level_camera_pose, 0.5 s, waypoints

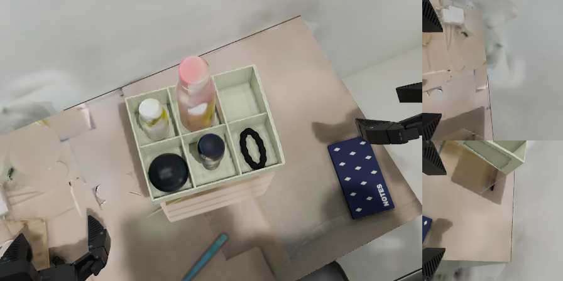R 269 718 294, -50 79 36, 77 21 60, 101. L -256 788 118, -21 58 79, 97 -1 26, 108. Camera 922, 0 95 32, 100 0 0
R567679323450579536577521560101 L436697279479558579597499526108

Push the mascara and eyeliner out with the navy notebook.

R578720294492597522596502527100
